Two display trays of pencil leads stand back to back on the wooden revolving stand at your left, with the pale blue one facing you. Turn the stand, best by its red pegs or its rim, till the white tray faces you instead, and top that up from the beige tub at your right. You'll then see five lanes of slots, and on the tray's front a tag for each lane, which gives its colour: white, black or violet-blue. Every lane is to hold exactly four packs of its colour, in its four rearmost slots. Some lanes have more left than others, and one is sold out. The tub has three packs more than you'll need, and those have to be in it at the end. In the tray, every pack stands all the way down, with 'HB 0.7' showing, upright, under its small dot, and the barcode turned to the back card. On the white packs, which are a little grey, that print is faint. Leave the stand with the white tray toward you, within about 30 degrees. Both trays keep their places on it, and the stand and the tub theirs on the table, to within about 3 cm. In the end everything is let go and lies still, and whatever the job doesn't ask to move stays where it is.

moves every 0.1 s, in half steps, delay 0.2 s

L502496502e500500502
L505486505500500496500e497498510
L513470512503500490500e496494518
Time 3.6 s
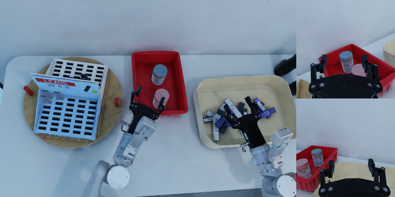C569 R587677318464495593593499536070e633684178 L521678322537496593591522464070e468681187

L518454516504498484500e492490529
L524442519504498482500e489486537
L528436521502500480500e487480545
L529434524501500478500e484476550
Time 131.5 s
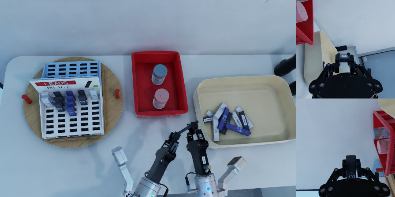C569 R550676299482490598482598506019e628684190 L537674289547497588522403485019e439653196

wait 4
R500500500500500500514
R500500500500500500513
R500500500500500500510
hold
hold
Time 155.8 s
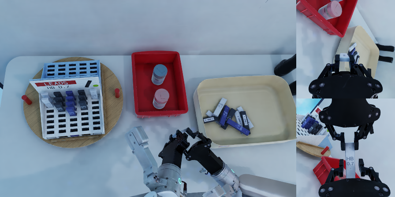C569 R546678289428477565558429539031e656648223 L535669287526562574560429538019e443640215

R566512490480514502500 L440492511496510520490
R549510494486510500500 L450490516500504514490
R543504509482510500500 L447494520500504516490
R550502522470516500500 L441502519495510524490
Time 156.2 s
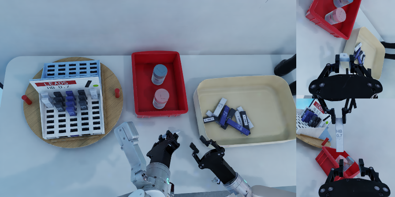C569 R556681286432483571561433542031e663645218 L526667288524565572567435536019e438635210

R561496532468520500500 L426498525497508526490
R559492531470520500500 L428498526497508524490
R559492531470520500500e530472467 L431500522497510524490
R559490531469520502500e526472469 L431498522497510524490
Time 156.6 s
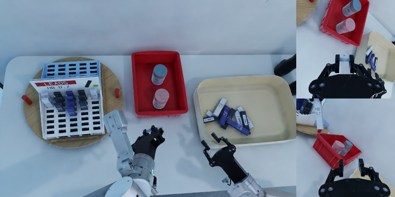C569 R566683291442501581567444549031e669640213 L515668291518571568580449531019e435631207

R561494532469520502500 L435498522495508524490
R559494531470520500500 L437500521495508522490
R556488533470520500500 L441500519498508520490
R554486533470518500500 L441502519498508520490
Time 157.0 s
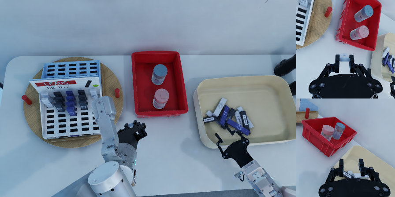C569 R578684297454522586575457551031e673634208 L503669295512575565590464525019e433627204

R554486533474518501500 L445502518498508520490
R554486533474518501500 L445500518496506520490
R549490530474516501500 L450500516496506518490
R549488532476518501500 L452500516498508518490
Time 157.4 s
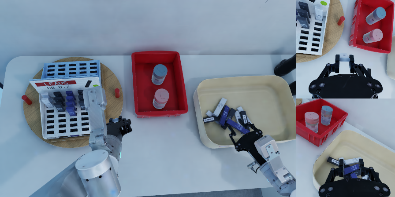C569 R589684302465542584582470549031e675629206 L492669298505578562595478520019e432625202

R549494530474518501500 L455502519498506516490
R547496530474518501500 L457504521496506516490
R541500529472520501500 L465504524495506511490
R537506527472520501500 L470506529495504509490
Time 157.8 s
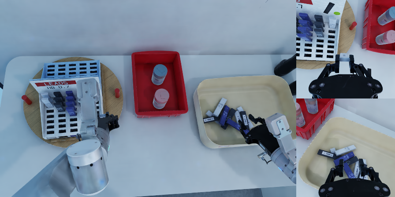C569 R600686307476562575589482543031e675627208 L483670302498580560599491515019e432624203

R531510524472518501500e484512528 L476506531495502507490
R530514520470518500500e480514532 L484508530495502505490
R522520515472518501500 L488508531496502503490
R520524515474518501500 L492510529496502503490
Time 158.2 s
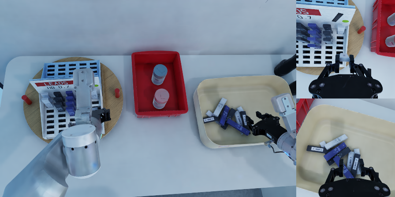C569 R606690310485577562594491533031e672627213 L478672308496582557599496513019e434624207

R515522512476516501500 L494508530496502503490e513490526
R513520512476516501500 L497508528496502502490e513488524
R511518509478514501500 L493504525496500502490
R511516511480512500500 L493504523
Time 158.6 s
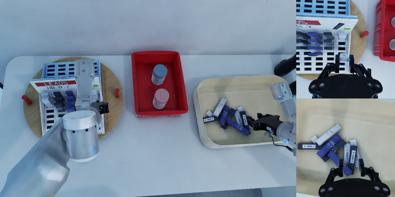C569 R609695310491587549597497524031e668629219 L477674312495584554599498512019e436623211

R507508509490506499500 L498502514
R505508507492506501500 L499502512498500500490
R508512503488508501500 L498502514496502502490
R505510505490506499500 L499502512
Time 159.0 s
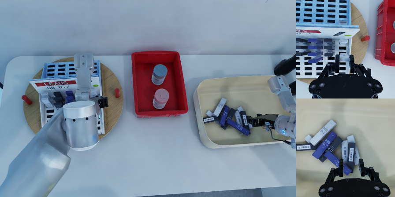C569 R611698311493592540598500518031e665629224 L477675316495585553599499512019e438623214

R503506506492506499500 L499502510
R505510505490506501500 L497504512
R505506505492504501500 L497502510
R505506505492504499500e490484513 L499504508496500500490
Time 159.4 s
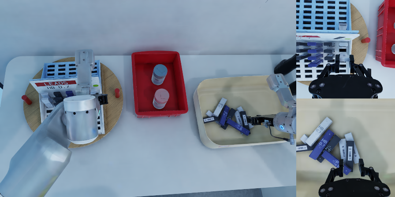C569 R612700311494594532599501514031e662629227 L476676318495585552599499511019e439623216

R506508503492506499500e490484517 L499504510
R505500507 L499500508
R503496506
R502496504
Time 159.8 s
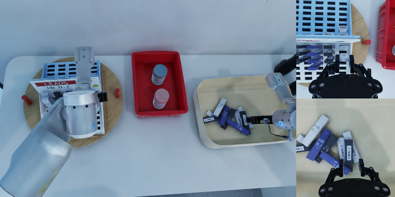C569 R613702311495596528599502511031e661628229 L476676319495586551599499511019e440623217

R500498502
hold
R500504500
R498510500504502498500
R498512500
R497518494 L498504504500498502490
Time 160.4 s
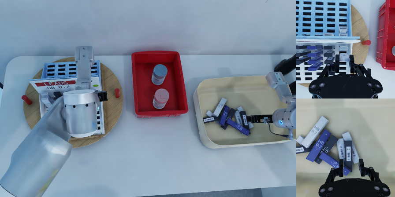C569 R612702312496595530600501510031e661628229 L476676319495586551599499511019e440623218

R498518496504500500500 L497508506
R498516496 L499508506
R499516494502500498500 L500510502
R498516498 L500512500
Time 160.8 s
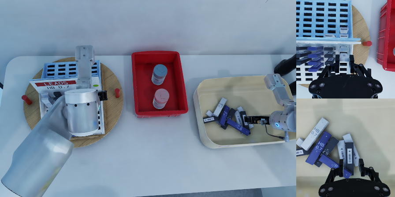C569 R612705312496595532600501510031e661629228 L476677320494586551599500512019e441623218

R498514496502500498500 L500512500
R498514498 L500512500
R498516496 L500512500
R500516496 L500510498
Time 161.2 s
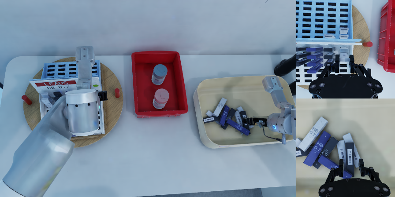C569 R611707312497594533600500509031e661630228 L476679321494586551599500512019e441624218

R500516498500502500500 L500512498
R500518500 L500516500
R500516498 L500514498
R500516498 L500514498
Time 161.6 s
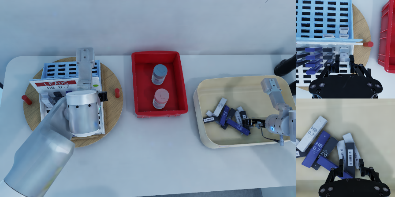C569 R611709312497594534600500509031e661631228 L476680321494586551599500512019e441624218

R500518498 L500516500
R500516498 L500516498
R500514498 L500514498
R500514498 L500514500
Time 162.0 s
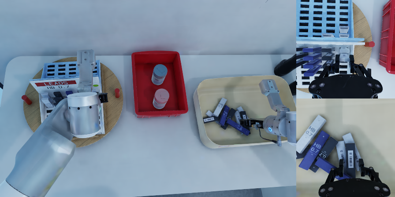C569 R611712312497594533600500509031e660632228 L476683320494586551599500512019e441625218

R500512498 L500516500
R500508498 L500516498
L500514498
R500500500 L500500500
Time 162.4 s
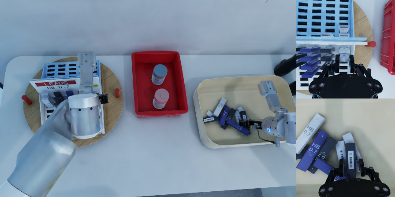C569 R611713312497594533600500509031e660633228 L476685321494586551599500512019e441626218

L500500500
hold
hold
hold
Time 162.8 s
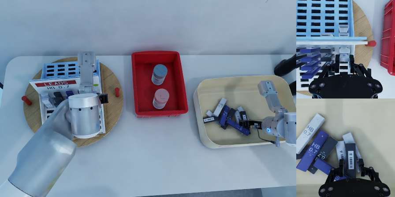C569 R611713312497594533600500509031e660633228 L476685321494586551599500512019e441626219

hold
R500504500 L500502500502500500514
R500508500 L500502500502500500509
R500508500 L500502498500500500506
R500504498
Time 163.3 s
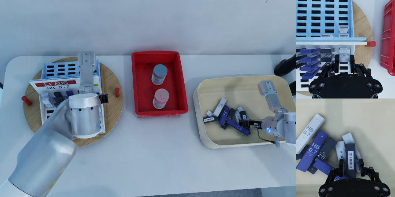C569 R611714312497594533600500509031e660633228 L476685321494586551599500512028e441626219

R500502498500500500478
R500502498500500500478
R500502498500500500486
R500502500500500500492
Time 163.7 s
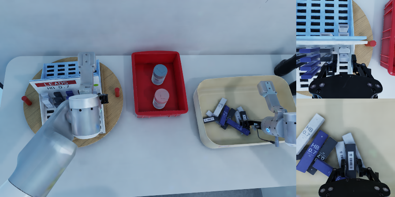C569 R611714312497594533600500509019e660633228 L476685321494586551599500512028e441626218

R500502500500500500492
R500502498500500500492
hold
hold
hold
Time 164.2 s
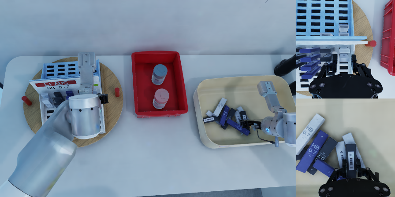C569 R611714312497594534600500509019e660632228 L476685321494586551599500512028e441626218

hold
R500472496 L501478490
R501444492 L502456480502502498500
R492416501503492504490 L508444465508506497500
R485404504507486511490 L510446449513508495500
R477408505508478515490 L513456445513510493500
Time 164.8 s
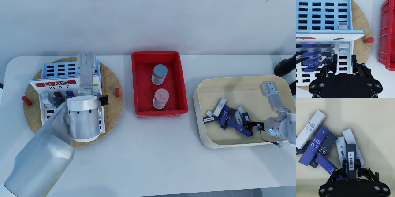C569 R610705309494594532599502512019e663630226 L477677315496584554600499509028e437624213

R473414505510474517490 L512464449513512493500
R483440506508482513490 L506480465509508495500
R475446503507480513490 L520482468509512493508
R460442497508472517490 L536478466511520489508
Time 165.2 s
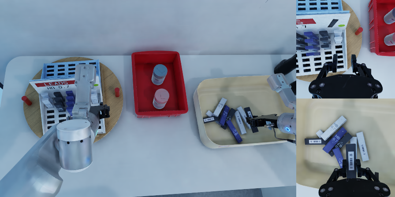C569 R606692309481592535596510526019e666626223 L480671307503580560600495502028e432622203

R448444496510472519490 L548482470512526485506
R445458491508474519490e506482497 L551490478512528483500
R439476485506474517490e502482502 L554496484510526485500
R443478489508476513490 L554500488508526485500
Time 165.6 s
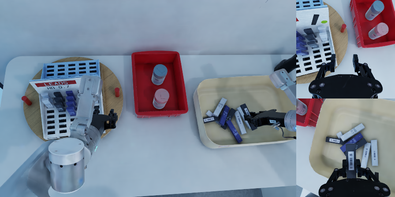C569 R595684307462587532587521545019e667625222 L489668302522573564598485483035e429622196

R441482489507478513490 L556500491506526485500
R439486487506478515490 L549500492506524487500
R441488487507478513490 L547500496508524487500
R445492485505478513490e493490511 L547500496506524487500
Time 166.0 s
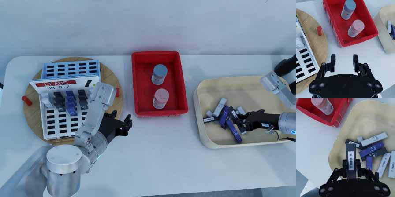C569 R583681304447580528574527562019e666623223 L502667300544565562589476462035e428623194

R445490487505480513490e490490513 L545504493506522487500
R453486492507482511490 L545502495506522487500
R451484492507482511490 L543504495506522487500
R453488492505482511490 L543500497506522487500
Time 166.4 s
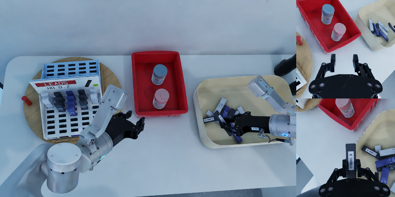C569 R573680301438575523563531571019e665623225 L511666298558559557580471448035e429624195

R455490492505482513490 L541502495506522487500
R459490493505482513490 L539502497506522487500
R461492491505480513490 L535504496506524487500
R461492491507480513490 L534502498508526487500
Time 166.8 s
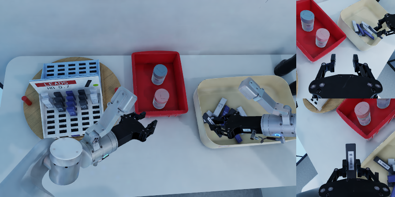C569 R563678298428568515548534581019e662624228 L520666297574548547565467432035e430626199

R465494494507480513490 L532502498508524487500
R465494494505478513490 L532502498506524485500
R468494496505478513490 L529502497506526485500
R468492496506478515490 L526504499508528485500
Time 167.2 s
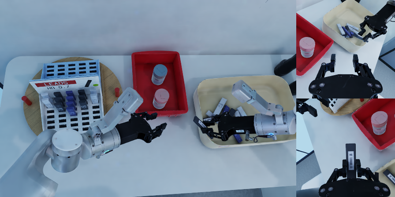C569 R556677296420560505531534588019e659625231 L527665296586537535548465419035e433629204

R472494497506478515490 L524502501508526485500
R474496495504478515490 L524504501506526487500
R484498500503488508490 L516504502503514492500
R486498500503490506490 L514502502503512492500
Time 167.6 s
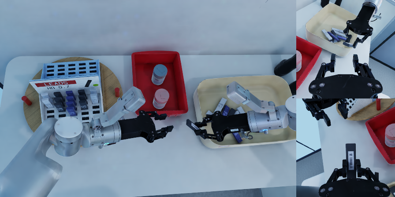C569 R552676294415552495515534593019e655627234 L531665295594528520529466411035e437632210

R484494498505486509490 L514498500505516491500
R486496500503488506490 L512502501505514493500
R488496501503490506490 L512502501503512492500
R486494500503488508490 L514502500503514492500
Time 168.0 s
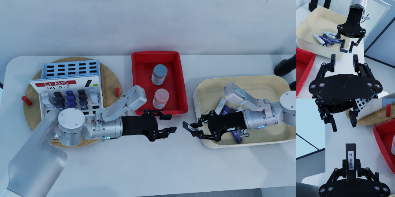C569 R549676293413548488505532595019e651628237 L533665295597521511517468407035e441634215

R488496501501492506490 L512504501503510494500
R488498501502494504490 L510502501503510494500
R488496499503490506490 L510500499503512494500
R490496501503494504490 L508502501502508496500
